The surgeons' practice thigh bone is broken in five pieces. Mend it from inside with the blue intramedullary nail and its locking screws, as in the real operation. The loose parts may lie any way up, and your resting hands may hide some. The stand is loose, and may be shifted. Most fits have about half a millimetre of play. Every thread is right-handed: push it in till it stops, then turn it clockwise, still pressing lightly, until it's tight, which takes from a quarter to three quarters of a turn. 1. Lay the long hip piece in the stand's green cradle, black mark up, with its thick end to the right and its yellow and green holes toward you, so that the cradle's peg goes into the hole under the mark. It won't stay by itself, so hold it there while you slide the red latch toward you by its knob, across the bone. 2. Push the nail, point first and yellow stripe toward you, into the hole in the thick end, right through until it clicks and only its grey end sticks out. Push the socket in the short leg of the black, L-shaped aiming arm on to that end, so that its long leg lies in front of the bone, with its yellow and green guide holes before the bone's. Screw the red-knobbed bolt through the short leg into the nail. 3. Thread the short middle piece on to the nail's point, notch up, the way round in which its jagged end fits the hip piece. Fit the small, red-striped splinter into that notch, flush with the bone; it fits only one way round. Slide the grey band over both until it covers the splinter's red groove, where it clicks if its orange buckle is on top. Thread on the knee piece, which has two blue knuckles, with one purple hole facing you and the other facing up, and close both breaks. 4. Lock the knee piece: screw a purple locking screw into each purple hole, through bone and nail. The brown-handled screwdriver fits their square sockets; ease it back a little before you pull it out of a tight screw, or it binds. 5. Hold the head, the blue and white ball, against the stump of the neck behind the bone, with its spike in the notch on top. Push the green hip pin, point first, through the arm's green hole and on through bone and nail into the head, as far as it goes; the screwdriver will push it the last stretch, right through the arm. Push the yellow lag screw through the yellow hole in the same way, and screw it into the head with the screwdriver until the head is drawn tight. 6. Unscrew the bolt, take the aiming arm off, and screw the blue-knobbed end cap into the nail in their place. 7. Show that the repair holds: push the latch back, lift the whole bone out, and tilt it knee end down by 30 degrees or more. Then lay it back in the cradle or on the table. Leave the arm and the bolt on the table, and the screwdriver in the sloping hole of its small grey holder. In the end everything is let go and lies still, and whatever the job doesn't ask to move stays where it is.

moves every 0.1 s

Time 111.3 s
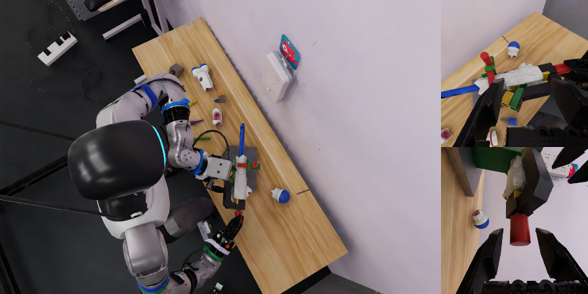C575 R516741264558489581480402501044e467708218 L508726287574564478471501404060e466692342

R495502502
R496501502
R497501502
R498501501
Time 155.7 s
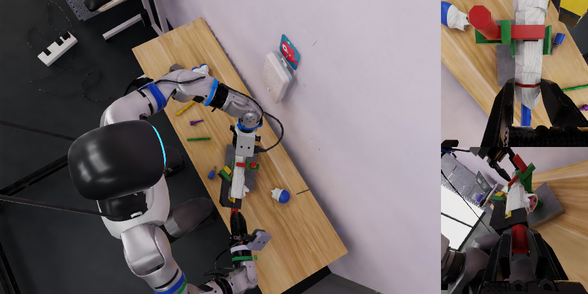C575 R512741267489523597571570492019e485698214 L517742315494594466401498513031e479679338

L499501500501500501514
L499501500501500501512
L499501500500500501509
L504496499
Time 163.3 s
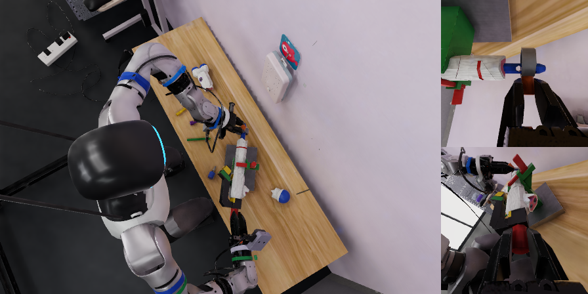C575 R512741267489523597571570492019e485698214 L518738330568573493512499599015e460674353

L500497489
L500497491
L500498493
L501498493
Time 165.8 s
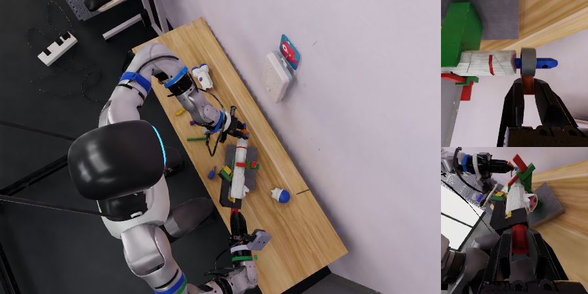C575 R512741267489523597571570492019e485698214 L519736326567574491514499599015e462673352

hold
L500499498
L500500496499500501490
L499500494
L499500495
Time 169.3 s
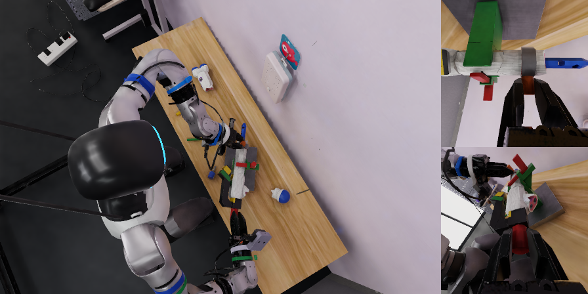C575 R512741267489523597571570492019e485698214 L518736316566574491514500599015e465676350

L500500496
L500499497
hold
hold
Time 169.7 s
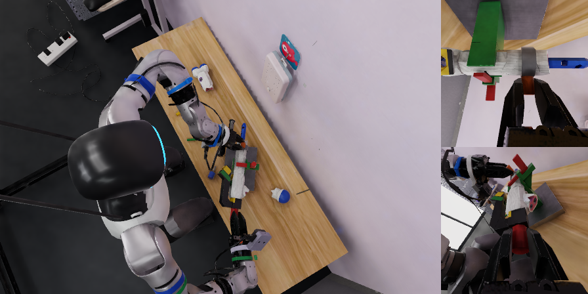C575 R512741267489523597571570492019e485698214 L518736315566574491514500599015e466676350

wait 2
L501500500500500500516
L501500500500500500516
L500500500500500500512
L499501503
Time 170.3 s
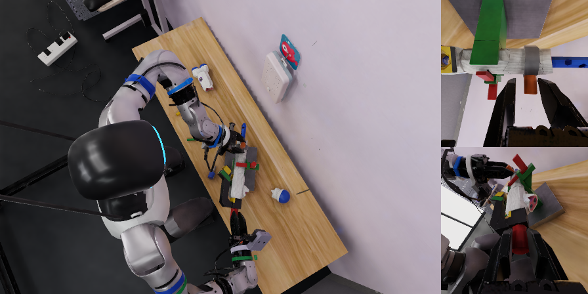C575 R512741267489523597571570492019e485698214 L518736315566574490515501599029e466677350

L500501503
L500501502
L500501502
L500500502
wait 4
L500500501500500500471
L500500500500500500471
L500500500500500500485
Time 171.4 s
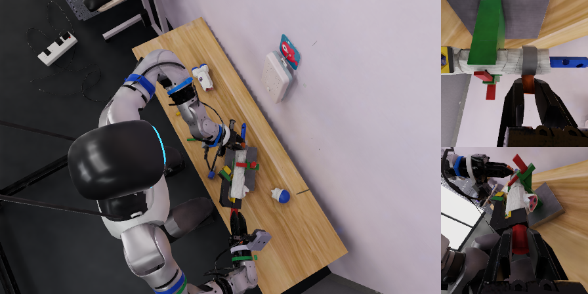C575 R512741267489523597571570492019e485698214 L518736315566574490514500599014e466676350

L500501500500500500487
L500501499500500500487
L500500499500500500487
L499500499
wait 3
L500500500500500500516
L500500500500500500516
L500500500500500500513
hold
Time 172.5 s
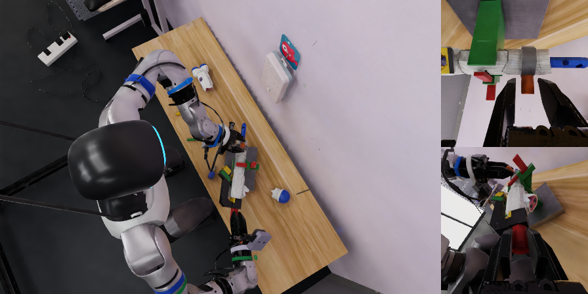C575 R512741267489523597571570492019e485698214 L518736315566574491514500599029e465676350

hold
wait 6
L488488502
L477476504499499500500
L470484520492486497522
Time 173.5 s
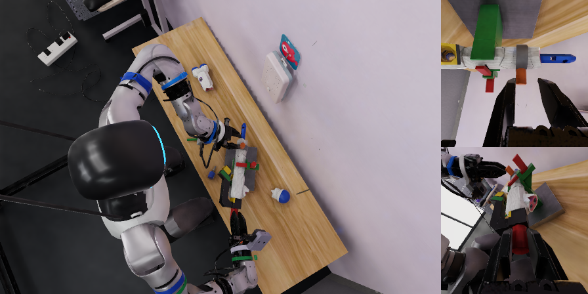C575 R512741267489523597571570492019e485698214 L513732318567574492510501599034e461674352

L470499532484474493522
L474511544480464489512
L480511546479462487500
L483511551479460486500
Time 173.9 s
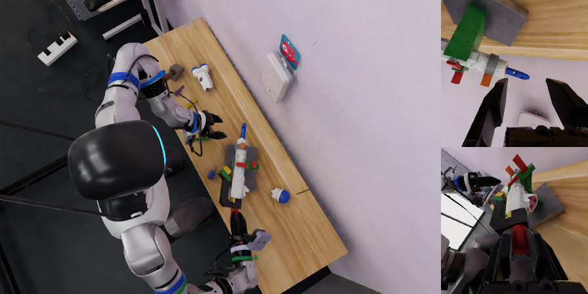C575 R512741267489523597571570492019e485698214 L502737331573568504471525592051e447677355

L480514556480459487500
L478516558481458488500
L477517560481457489500
L475519557480458490500
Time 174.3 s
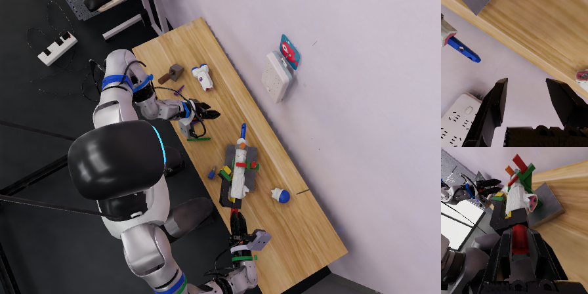C575 R512741267489523597571570492019e485698214 L494743350574562525437551559051e438682353

L473520558480457490500e477512492
L472521557479457490500e478511492
L473519558479458489500
L475519557479458489500
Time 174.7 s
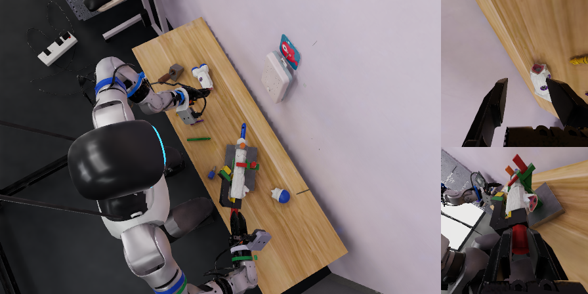C575 R512741267489523597571570492019e485698214 L485751368563563545427568507051e432686351

L472521556479458490500
L480514536486472494500
L488506519494486497500
L494501505499497500500
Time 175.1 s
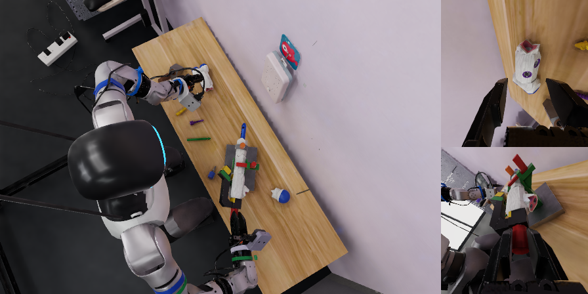C575 R512741267489523597571570492019e485698214 L481754379553566552435572475051e431688349

L494502503
L494502502
L494502502
L495501502
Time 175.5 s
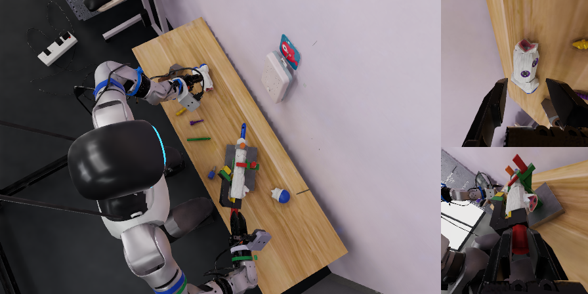C575 R512741267489523597571570492019e485698214 L480755379553567552435571475051e431688349

L497500502
L498500501
hold
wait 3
L508509507
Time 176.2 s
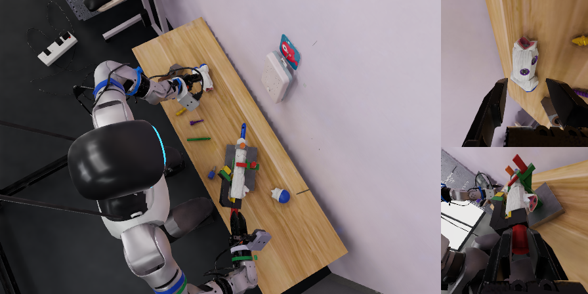C575 R512741267489523597571570492019e485698214 L480755380552567553435571475051e432689349

L516518514
L516521515
L509516514
L506513511
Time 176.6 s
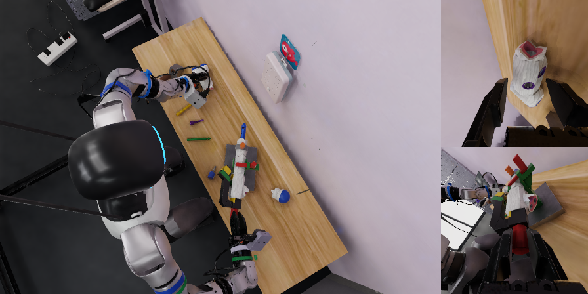C575 R512741267489523597571570492019e485698214 L485761385552567553435572474051e438694347

L508512509
L506508504
L503504502
L500503498499501501460
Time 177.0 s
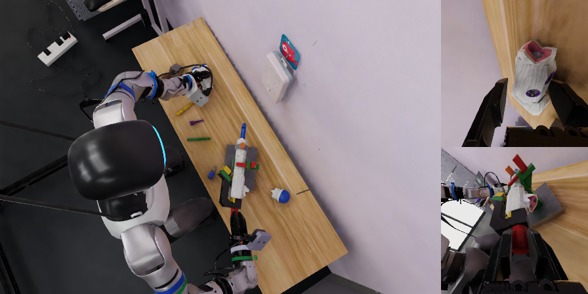C575 R512741267489523597571570492019e485698214 L486763387553566553435572475045e441696346

L500503498499501501460
L502502497499501500461
L502502498500501500461
L502501498500501500461
